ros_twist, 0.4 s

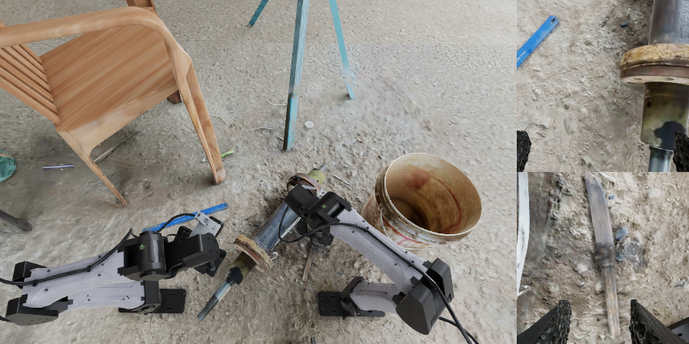R 184 -193 140, 18 -14 -97, -45 -89 5, 40. L 120 118 202, 45 -26 -85, -50 -86 -1, 93. Camera -101 -20 954, 52 1 -85, 1 -100 0

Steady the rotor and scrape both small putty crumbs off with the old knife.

right_twist: {linear: {x: 0.000, y: 0.000, z: 0.000}, angular: {x: 0.00, y: 0.00, z: 0.00}}
right_gripper: {position: 0.040}
left_twist: {linear: {x: 0.000, y: 0.000, z: 0.000}, angular: {x: 0.00, y: 0.00, z: 0.00}}
left_gripper: {position: 0.094}
